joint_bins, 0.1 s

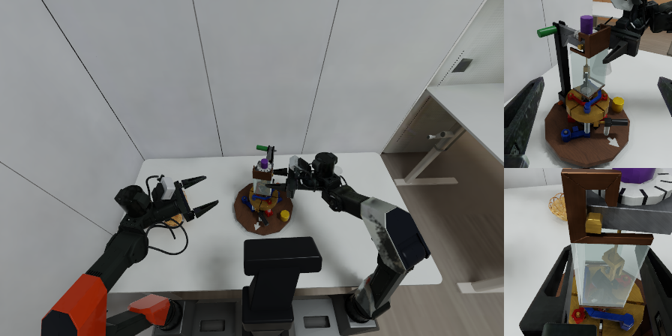R joints 24 101 -66 -23 52 -13, 342 -37 235, 22 96 -15, 98 -22 2, 47. L joints -13 71 -52 -17 -50 3, 256 147 313, 45 -89 -3, -89 -45 1, 89. Camera -75 21 831, 62 0 -79, -3 -100 -2

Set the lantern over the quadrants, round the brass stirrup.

129 127 130 127 124 129 5 128 128 128 128 128 128 250
